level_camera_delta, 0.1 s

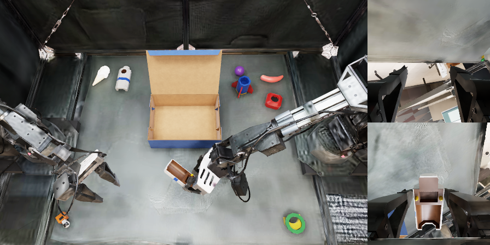R 3 743 166, -51 84 -19, -38 -42 -82, 48. L -228 720 132, 62 65 -43, 74 -33 58, 60. Camera 828, -2 90 43, 100 2 0

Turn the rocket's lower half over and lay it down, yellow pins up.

R501510501511486487486 L478511481499502522501
